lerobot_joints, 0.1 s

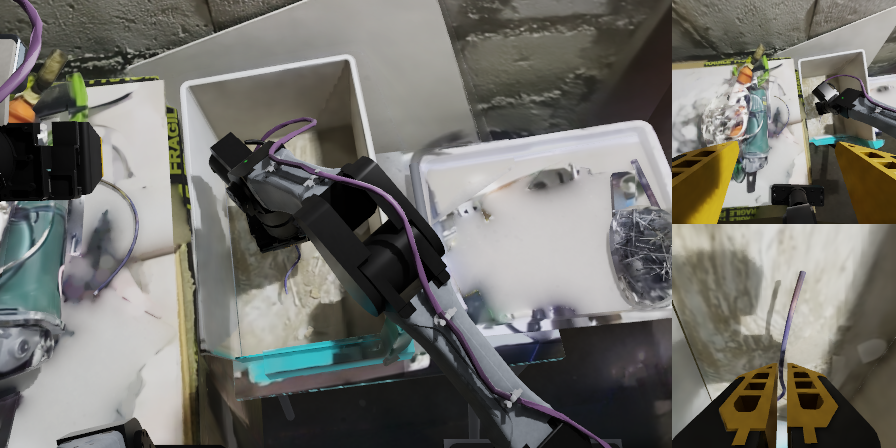R joints 43 157 111 -47 6 28, 353 69 -155, 4 -12 -99, 25 -96 12, 5. L joints 13 75 94 -82 5 12, 269 277 302, 46 1 -89, 1 -100 -1, 93. Camera -4 -6 852, 35 1 -94, 0 -100 -1
{"right_j1.pos": 42.8, "right_j2.pos": 157.1, "right_j3.pos": 110.8, "right_j4.pos": -46.5, "right_j5.pos": 6.2, "right_j6.pos": 28.1, "right_grip.pos": 5, "left_j1.pos": 12.9, "left_j2.pos": 75.5, "left_j3.pos": 94.5, "left_j4.pos": -82.2, "left_j5.pos": 5.0, "left_j6.pos": 11.5, "left_grip.pos": 100}

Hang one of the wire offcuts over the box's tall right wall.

{"right_j1.pos": 41.2, "right_j2.pos": 146.8, "right_j3.pos": 105.5, "right_j4.pos": -46.9, "right_j5.pos": 4.3, "right_j6.pos": 13.5, "right_grip.pos": 0, "left_j1.pos": 12.9, "left_j2.pos": 75.5, "left_j3.pos": 94.5, "left_j4.pos": -82.2, "left_j5.pos": 5.0, "left_j6.pos": 11.5, "left_grip.pos": 100}
